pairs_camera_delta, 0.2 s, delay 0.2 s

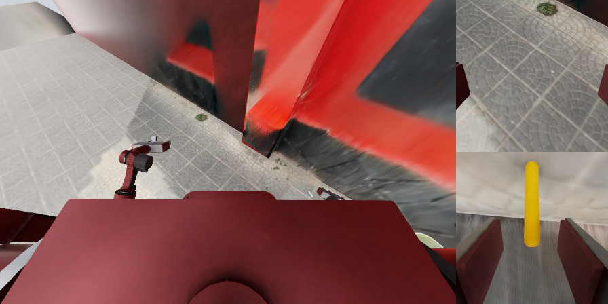R 768 303 1003, 35 -13 93, -87 -41 27, 38. L -415 -57 795, -1 -27 96, 100 -2 0, 92. Base. Camera 1086, -1 -53 -84

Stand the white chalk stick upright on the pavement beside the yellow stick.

R: position x=-2 y=-9 z=-21 rotation rx=-0.1 ry=+0.0 rz=-0.2 grip=-1 | L: position x=+0 y=+0 z=+0 rotation rx=-0.1 ry=+0.1 rz=+0.1
